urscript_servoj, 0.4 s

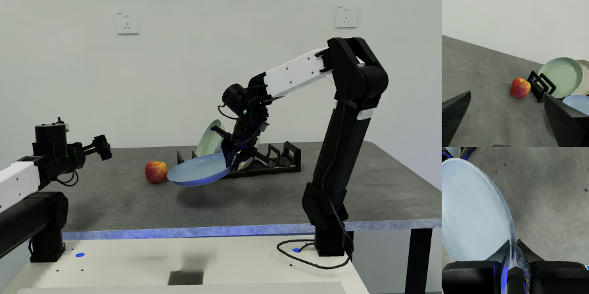R joints 41 73 53 -41 0 71, 236 -96 117, 34 32 -89, -42 -80 -44, 6. L joints -6 4 5 -7 6 -19, 237 261 167, 97 -19 -12, -14 -93 33, 88. Camera -827 -90 467, 96 2 -27, 1 -100 -3
servoj([0.7192, 1.2691, 0.9200, -0.7162, -0.0036, 1.2335]) # right
rq_move(237) # right
servoj([-0.1015, 0.0683, 0.0943, -0.1222, 0.1052, -0.3271]) # left
rq_move(0) # left

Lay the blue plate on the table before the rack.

servoj([0.7693, 1.3455, 0.8350, -0.4724, -0.0770, 1.3286]) # right
rq_move(255) # right
